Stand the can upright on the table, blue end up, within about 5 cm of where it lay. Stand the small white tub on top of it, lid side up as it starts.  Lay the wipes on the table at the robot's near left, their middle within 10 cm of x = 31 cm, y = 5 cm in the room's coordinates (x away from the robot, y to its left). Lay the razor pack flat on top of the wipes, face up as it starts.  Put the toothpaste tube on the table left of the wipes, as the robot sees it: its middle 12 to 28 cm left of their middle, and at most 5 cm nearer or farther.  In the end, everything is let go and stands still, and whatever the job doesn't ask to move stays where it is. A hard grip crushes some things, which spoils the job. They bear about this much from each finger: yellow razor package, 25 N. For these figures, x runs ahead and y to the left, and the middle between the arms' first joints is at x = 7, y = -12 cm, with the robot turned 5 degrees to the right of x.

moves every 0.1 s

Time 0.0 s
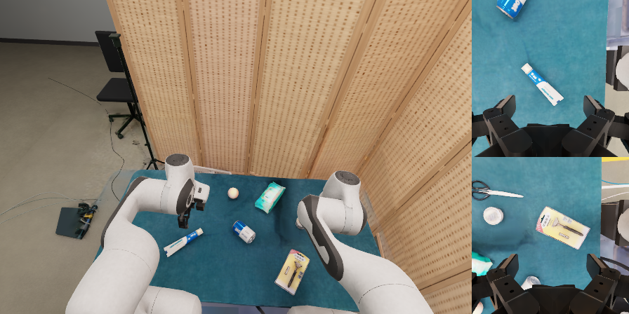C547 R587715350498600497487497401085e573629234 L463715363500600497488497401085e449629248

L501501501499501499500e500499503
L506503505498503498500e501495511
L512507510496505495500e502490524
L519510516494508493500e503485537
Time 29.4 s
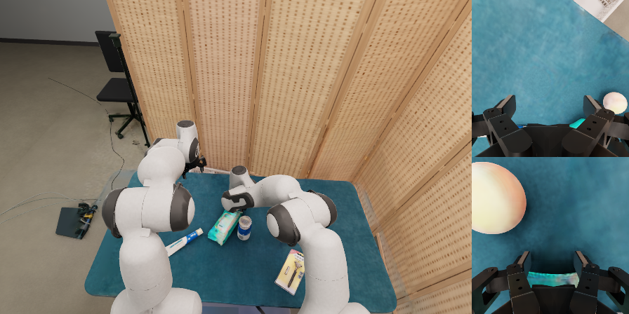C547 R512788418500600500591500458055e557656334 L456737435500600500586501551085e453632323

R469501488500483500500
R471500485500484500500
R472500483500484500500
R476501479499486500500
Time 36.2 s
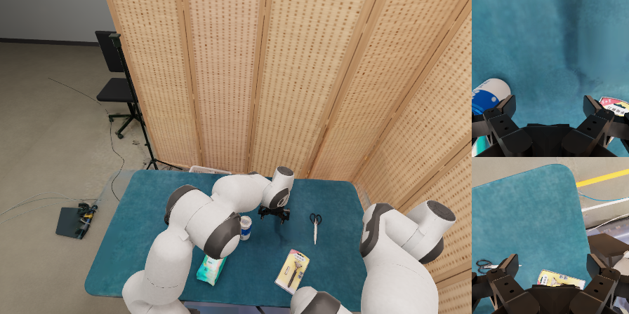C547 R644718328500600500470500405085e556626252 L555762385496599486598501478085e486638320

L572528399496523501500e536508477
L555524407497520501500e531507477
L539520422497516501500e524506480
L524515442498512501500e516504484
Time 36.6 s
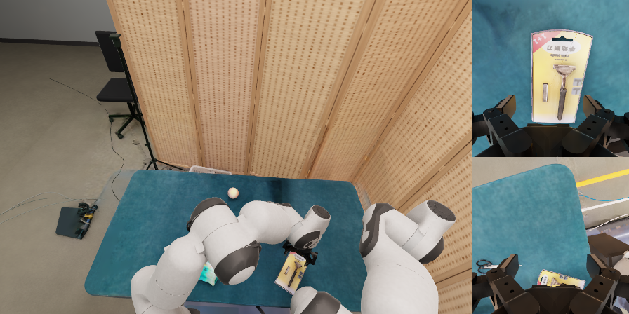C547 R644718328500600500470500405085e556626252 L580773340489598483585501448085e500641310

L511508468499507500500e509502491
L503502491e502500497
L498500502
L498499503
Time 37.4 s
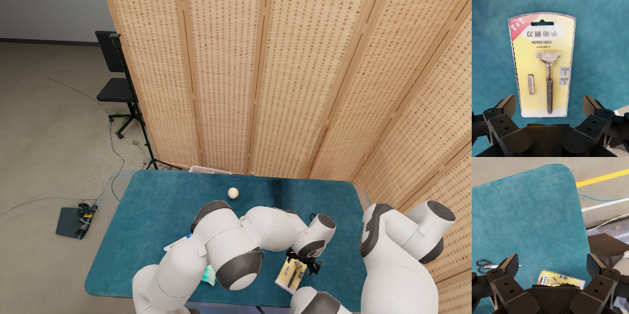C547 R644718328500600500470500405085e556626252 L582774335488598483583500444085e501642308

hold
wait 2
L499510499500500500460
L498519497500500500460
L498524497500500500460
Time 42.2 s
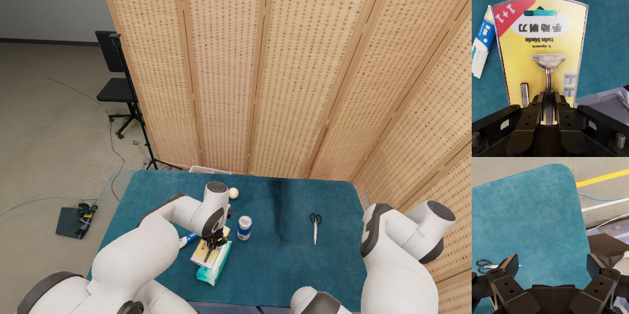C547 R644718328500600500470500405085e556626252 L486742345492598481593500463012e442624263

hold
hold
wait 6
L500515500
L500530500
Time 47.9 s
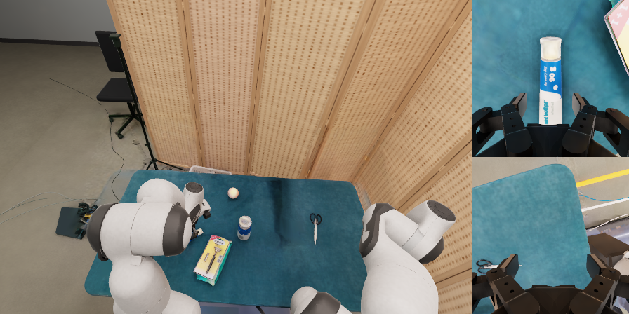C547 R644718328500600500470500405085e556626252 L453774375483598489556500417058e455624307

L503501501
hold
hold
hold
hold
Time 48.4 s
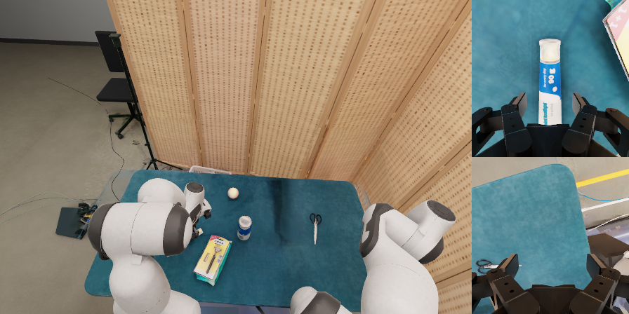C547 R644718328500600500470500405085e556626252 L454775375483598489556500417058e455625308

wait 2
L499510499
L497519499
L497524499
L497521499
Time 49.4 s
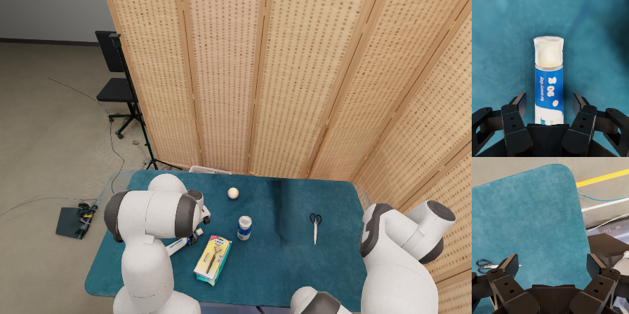C547 R644718328500600500470500405085e556626252 L452787373483598488556500417058e457629319

L499505500500500500460
L499503501500500500460
L499502500500500500460
L500501500500500500460
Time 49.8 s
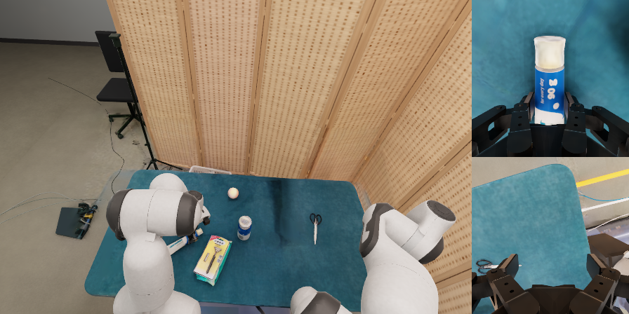C547 R644718328500600500470500405085e556626252 L452788374483598488556499417036e458630321

L500500500500500500464
L500500500500500500464
L500496500500500500464
L500492500
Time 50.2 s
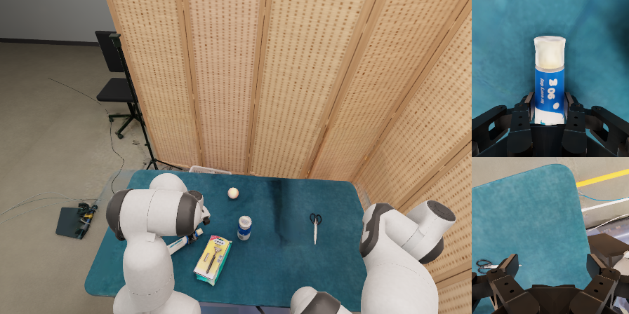C547 R644718328500600500470500405085e556626252 L452788374483598488556500417036e457630319

L500479500
L501468499
L501477498
L500492497
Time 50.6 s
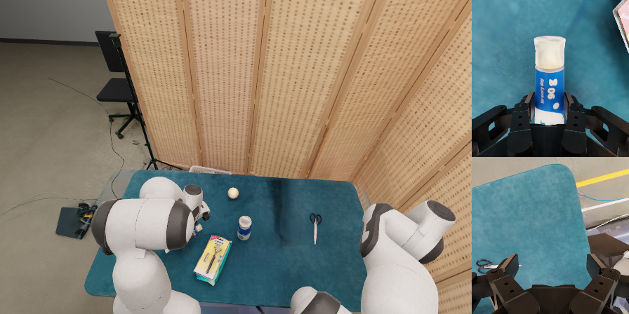C547 R644718328500600500470500405085e556626252 L451779374483598488556500417036e455626311

L500505498
L501502500
L501498501
L501498500
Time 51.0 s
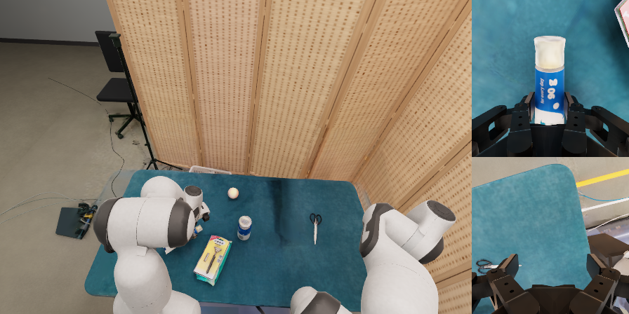C547 R644718328500600500470500405085e556626252 L452780374483598488556500417036e455626312

hold
hold
L497500494500493500490
L494500489500486500490
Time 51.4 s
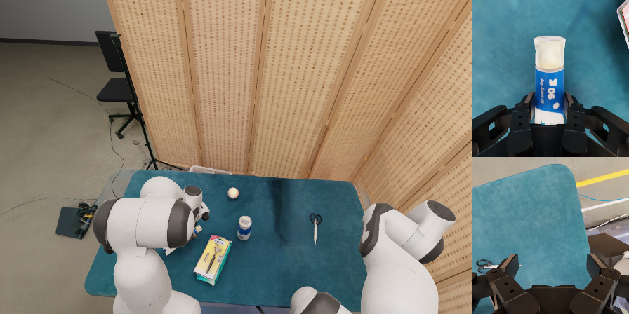C547 R644718328500600500470500405085e556626252 L451780372484598487562500422036e455626311

L489500482500484500490
L486499479501484500490
L486499477501484500490
L486500478501485500490
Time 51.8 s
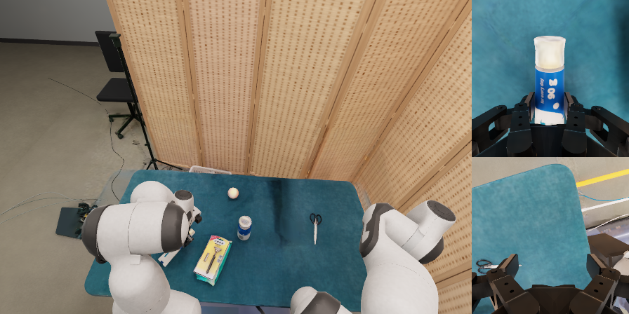C547 R644718328500600500470500405085e556626252 L445780364487598484579500439036e452625307

L487507479500485500490
L487514478500484500490
L489517482500484500490
L491517487500485500490
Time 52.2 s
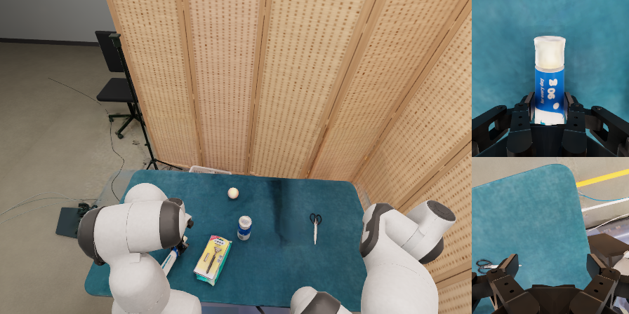C547 R644718328500600500470500405085e556626252 L440784355492598480591500460036e451625308

L496512496501492500490
L499510500
L501506501
L501505501
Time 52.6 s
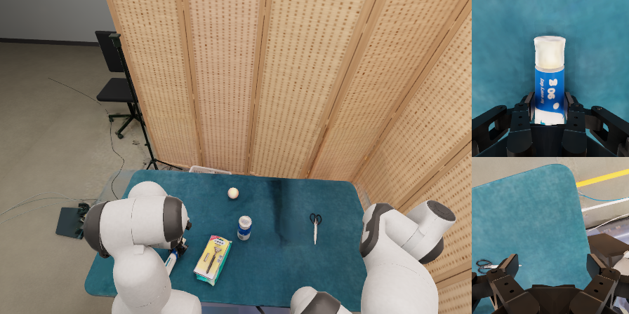C547 R644718328500600500470500405085e556626252 L439788354493598481593500463036e451626312

L500503502500500500522
L500502501500500500522
L500501501500500500522
L500500501500500500516
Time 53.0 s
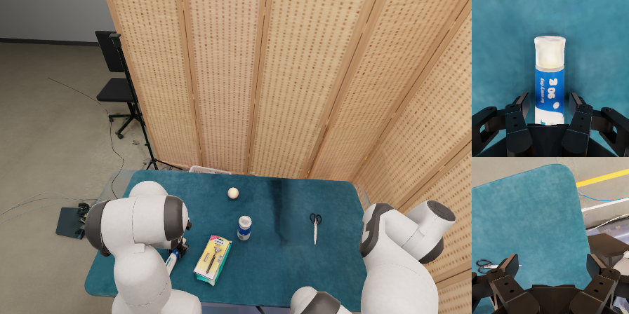C547 R644718328500600500470500405085e556626252 L439788354493598481593500464055e451626312

L500494501500500500507
L501489502
L501470503500500500527
L501455504500500501527
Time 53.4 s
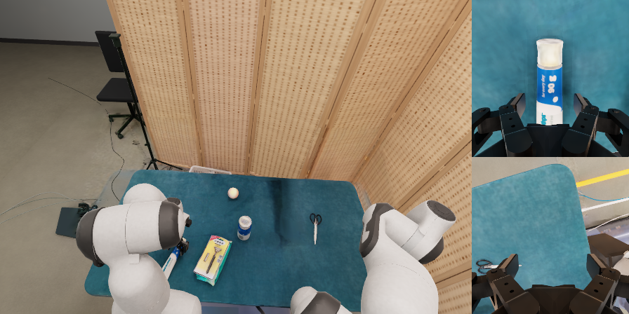C547 R644718328500600500470500405085e556626252 L440780356493598481593500464066e450624304

L501446504500500501524
L501448504499500500515
L501474502499500500506
L501493501
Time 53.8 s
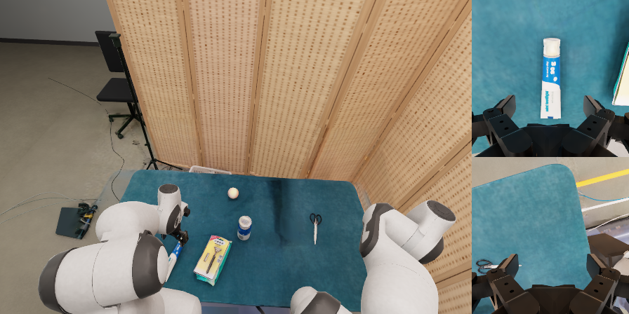C547 R644718328500600500470500405085e556626252 L440763357493598481593500464085e447621283

L502506499
L501503500
hold
hold
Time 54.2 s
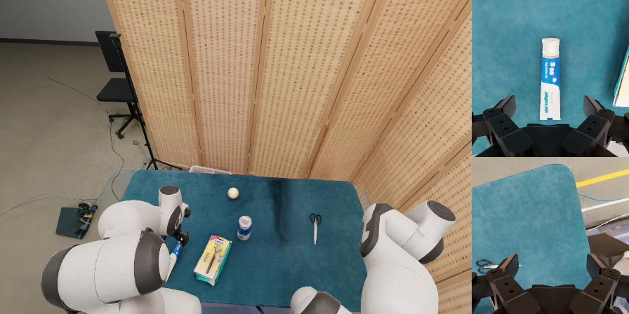C547 R644718328500600500470500405085e556626252 L440764357492598481593500464085e447621285

hold
hold
hold
hold
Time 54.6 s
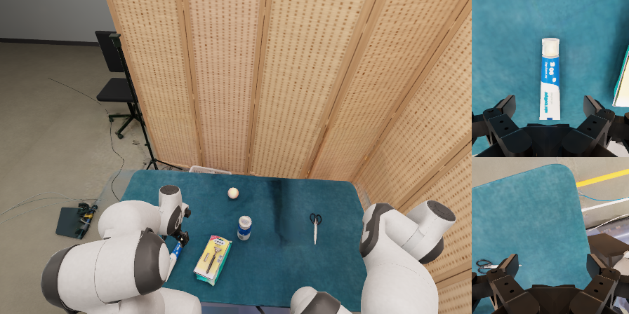C547 R644718328500600500470500405085e556626252 L440764357492598481593500464085e447621285

hold
hold
hold
hold
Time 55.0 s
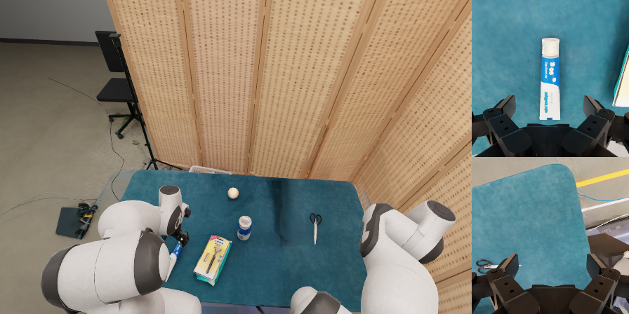C547 R644718328500600500470500405085e556626252 L440764357492598481593500464085e447621285

hold
hold
hold
hold
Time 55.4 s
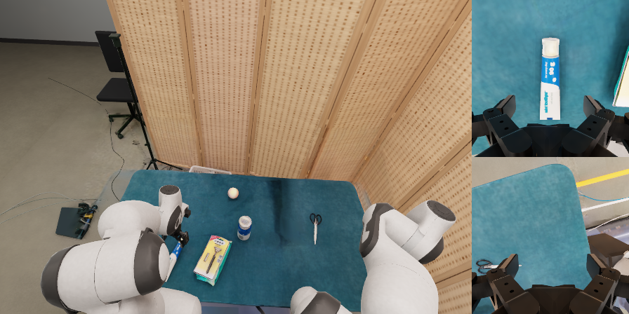C547 R644718328500600500470500405085e556626252 L440764357492598481593500464085e447621284

done
